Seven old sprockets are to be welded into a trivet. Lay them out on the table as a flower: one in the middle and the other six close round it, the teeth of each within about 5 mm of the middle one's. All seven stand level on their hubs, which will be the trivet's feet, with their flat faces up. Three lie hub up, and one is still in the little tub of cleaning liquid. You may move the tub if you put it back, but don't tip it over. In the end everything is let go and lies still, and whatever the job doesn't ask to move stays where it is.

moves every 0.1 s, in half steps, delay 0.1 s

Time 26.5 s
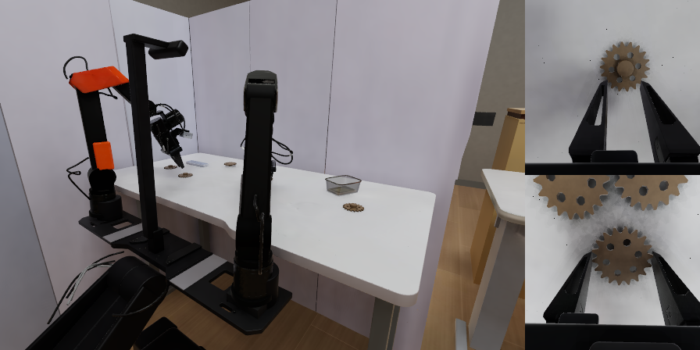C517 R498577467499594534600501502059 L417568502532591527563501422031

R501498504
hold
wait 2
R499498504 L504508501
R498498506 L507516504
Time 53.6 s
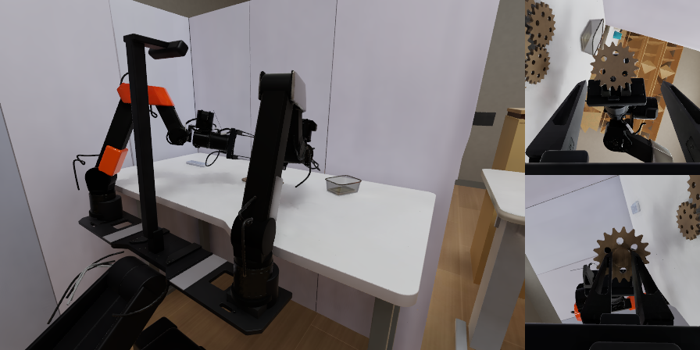C517 R504546471451515586483595474019 L494542472598518505517404523072

R495496503
hold
R499496502
R499494502
R499494502
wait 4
L511504499504498495500
L521510501509498492500
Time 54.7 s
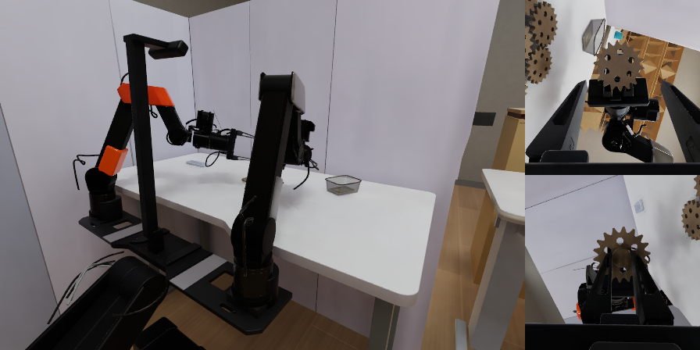C517 R504546472451513586482595475019 L494543472598518505516404523072

L537520498511500491500
L549526499511500493500
L544524500506500496500
L534520501
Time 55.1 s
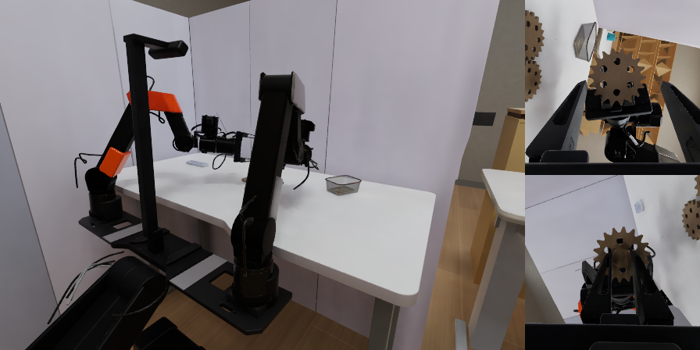C517 R504546472451513586482595475019 L501544472599511507510402518072

L518512502
L508504501
L502502501502500501471
L502502501502500501471
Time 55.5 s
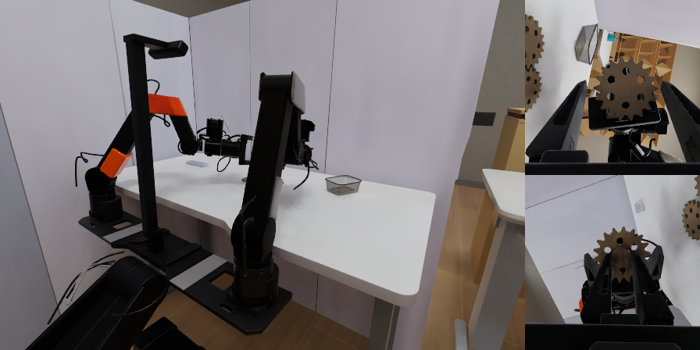C517 R503546472451513586482595475019 L504546472599511507510402517061

L502500501502500501483
L501502498502500501485
R498500499500500500515 L501502498500500500485
R498500499500500500515 L500502500500500500485
R501500498500500500512
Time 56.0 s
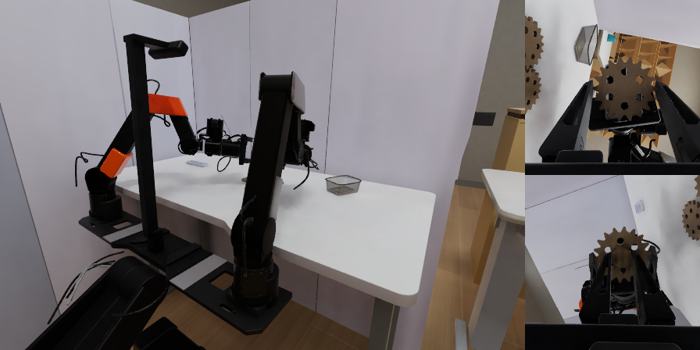C517 R504546472451513586482595475026 L504546472599511508510402517060

R501504496
R515502482 L495496503502500501490
R528498467 L489496507
R544498456497504497500 L476506509516508508490
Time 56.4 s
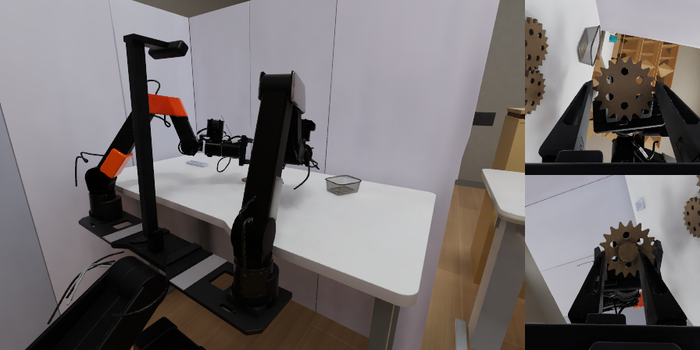C517 R505545469450512586482595476033 L504547472599513508512402516060

R554500453496504494500 L466510508529516514490
R553504463491506489493 L458514507547522524490
R552508477486508485493 L455518502561528531490
R549506487485508480500 L454516497564532534490
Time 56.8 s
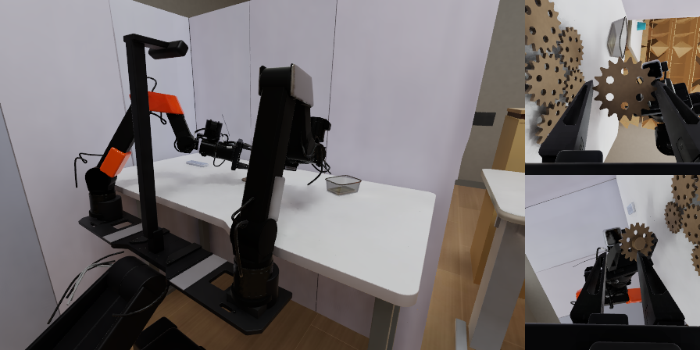C517 R513546462453520586488595472029 L497554471596528499528405486060

R552504490484508478500 L457514496564534534490
R558506490481510475500 L460512495565534532490
R565508490478512472500 L462512494567534533490
R580510489472512463500 L460518493568532535490
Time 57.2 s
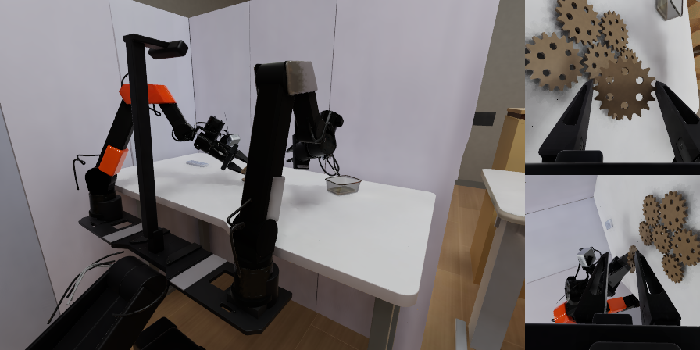C517 R523548460462538584503592461027 L488563470583555496540435435060

R592512484468514458500 L462520487566534535490
R613514483461518447500 L467524485561532531490
R625522479457520439500 L471526486556530529490
R632522477454520436500 L485528489537520521490
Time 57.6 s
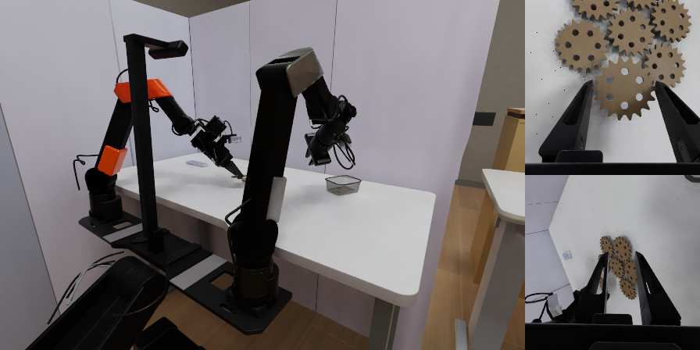C517 R545552456495570571532569435027 L479570469566575512529490405060

R633522475452520435500 L497532491521510513490
R618524481458516442500 L507532498509504505490
R602528484462514449500 L513528500
R567530489475510468500 L514516503
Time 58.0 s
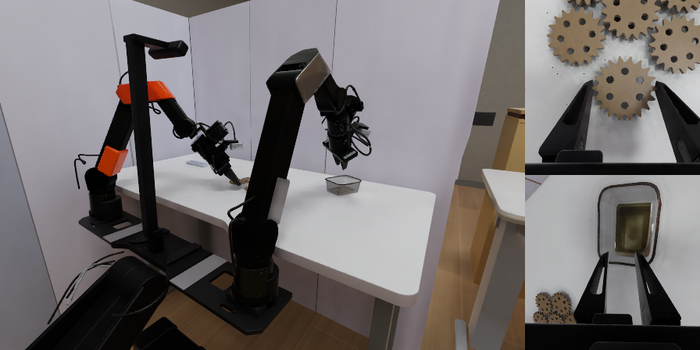C517 R570557450537582545543528414027 L480574467563576516525500403060

R537528498487504483500 L511510504
R516520497494502494500 L509500505
R503512497 L505498504
R499508497 L503498503
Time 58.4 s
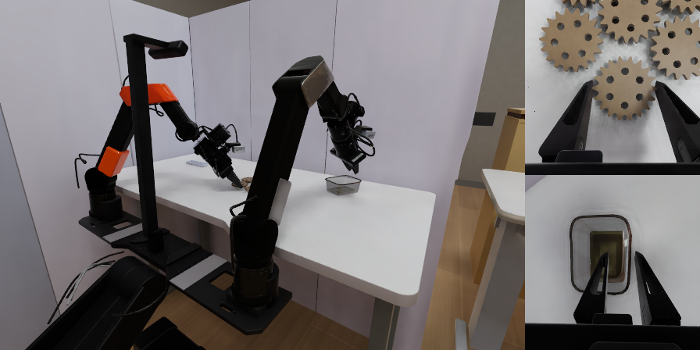C517 R575559450544580540543520412027 L481576467562577516525500403060

R499506497 L503498503
R499506497 L503498503
R501506498 L501498503
R500504500
hold
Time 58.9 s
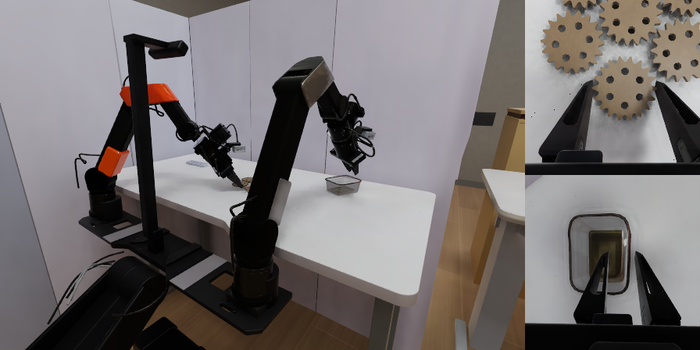C517 R575560450544581540543520412027 L482575468562576516525500403060

hold
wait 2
R500510500 L502498501
R500520500 L504500501
R501538498498500499500 L509500503
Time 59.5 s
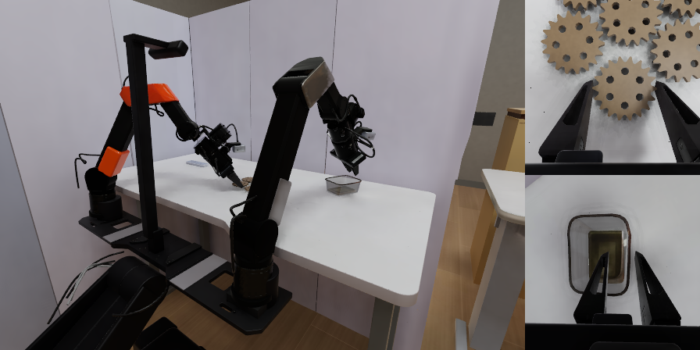C517 R575561450544580540543520412027 L482575468563576516525500403060

R501550498 L512502502
R497548497 L510502501
R497542497 L506504502
R499524497 L502504501501500503514
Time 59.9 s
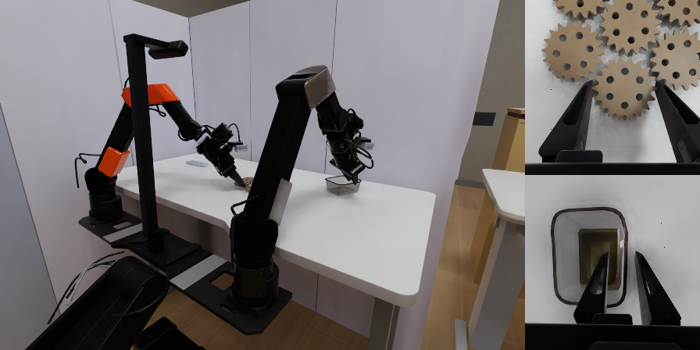C517 R576570450544581539543519412027 L484575468563576516525500403060

R501514498 L500504500501500503507
R500506500500500500481 L500500500
R500502500500500500481 L496500499
R500502500498500499483 L494488498
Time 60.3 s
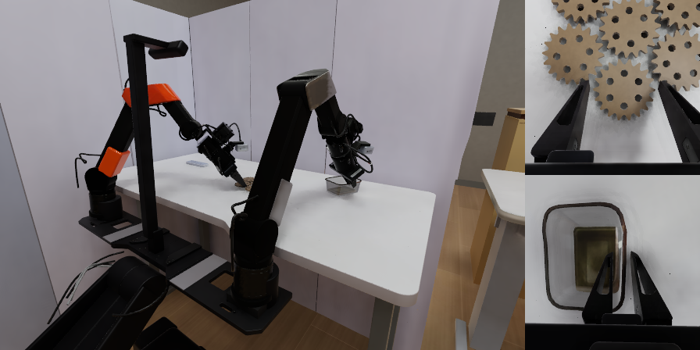C517 R576571450544581539543519412007 L484574468563576516525500403067

R500502500500500500493 L492476497
R499502502500498500500 L501456496
R501502503500496500500 L509438497499500502500
R508500507500484500500 L525432496499500504527
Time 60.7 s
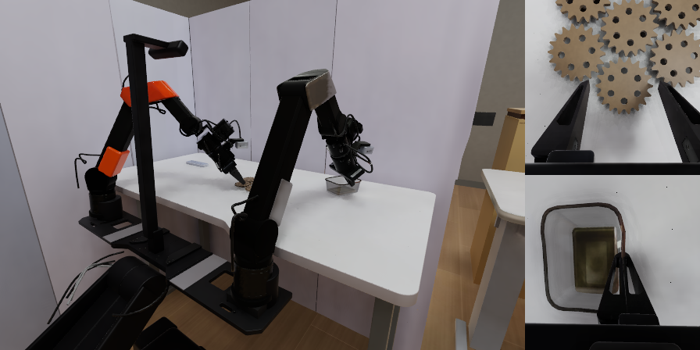C517 R576571450544581539544519412001 L484571468560578516525500403067

R513502513500476500499 L538432494498500506527
R522502516500468500499 L542442493499500508516
R525502519500460500499 L541460491499502510500
R527504520499462502499 L534480492499502510500
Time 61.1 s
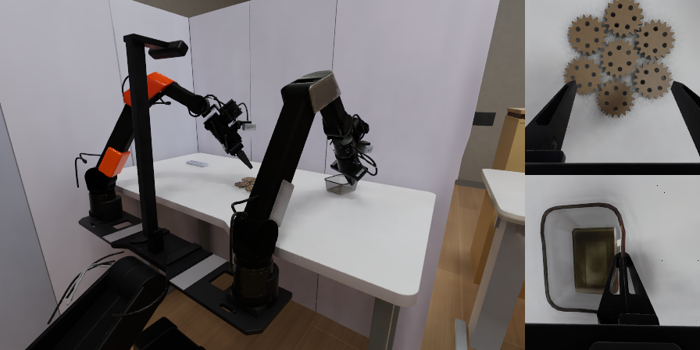C517 R577571454533580549565519426001 L491555468558580515524500403093

R527504520499464502499 L525492494499500508500
R520504515500474500499 L514504496500500506500
R516502510500484500499 L506510496
R507500504500492500521 L499512496
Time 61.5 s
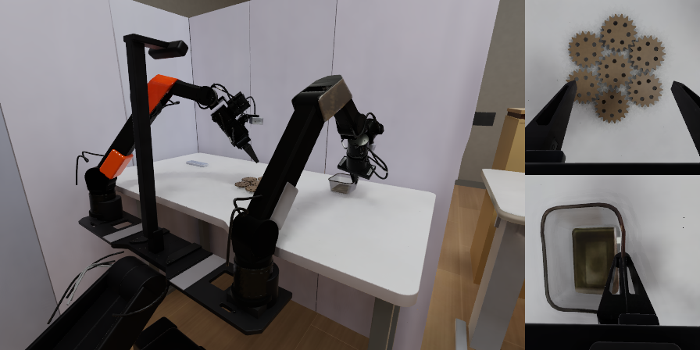C517 R581571458523580555578519440001 L494552467556582514525500403093

R504504499497498501521 L499508496
R503498499499500502515 L499506497
R504490499 L499506497
R504474499
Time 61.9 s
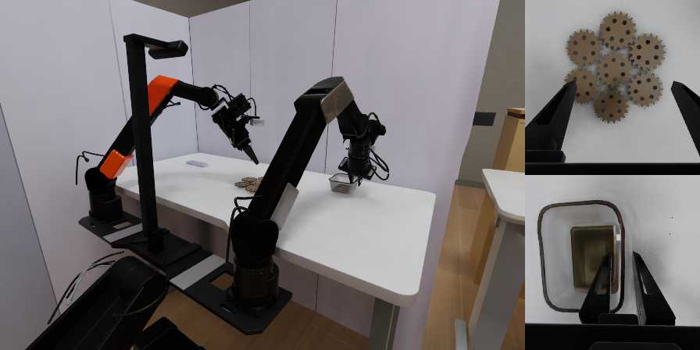C517 R581572458521581554579519441021 L494553467555582514524500403093

R503462499
R494448485498502493500
R487440470494506487500
R473448449489512482540
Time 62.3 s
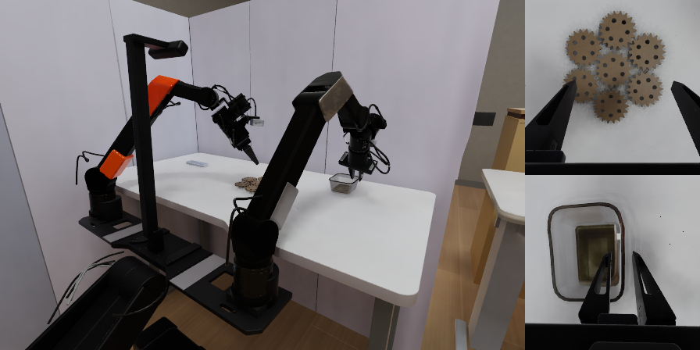C517 R581564455525582552578515439021 L494553467555582514524500403093

R459464434485514480540
R461480445488512485540
R472486463492508491540
R487494483496502494527
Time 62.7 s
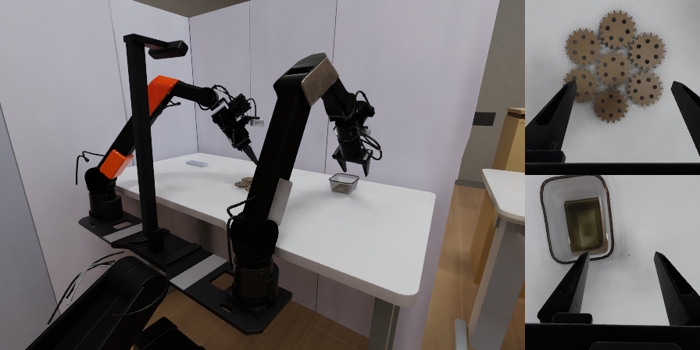C517 R575559445538582543573502432074 L494553467555582514524500403093

R494498494499500497512
hold
hold
hold
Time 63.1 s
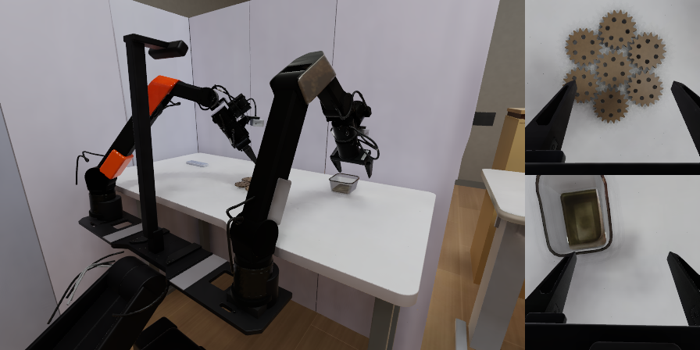C517 R574559443539582541573500431093 L494553467555582514524500403093

hold
hold
hold
hold
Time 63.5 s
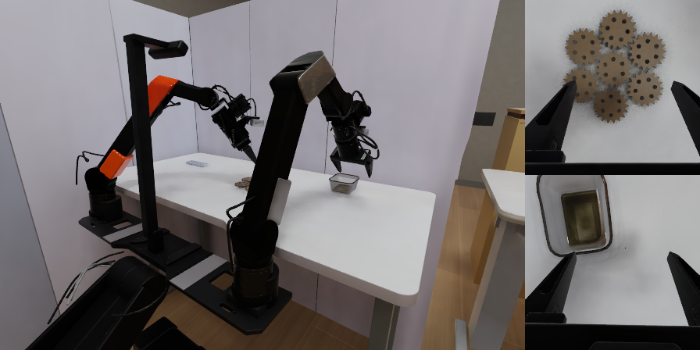C517 R574559443539582541573500431093 L494553467555582514524500403093

hold
hold
hold
hold
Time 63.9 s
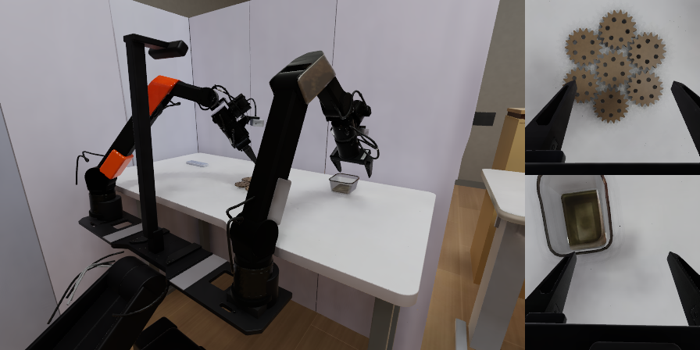C517 R574559443539582541573500431093 L494553467555582514524500403093

hold
hold
hold
hold
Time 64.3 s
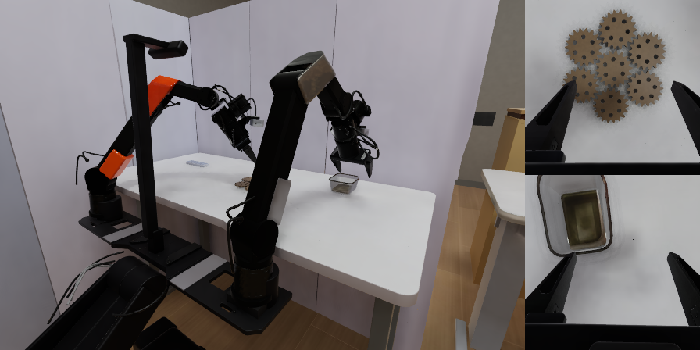C517 R574559443539582541573500431093 L494553467555582514524500403093

done
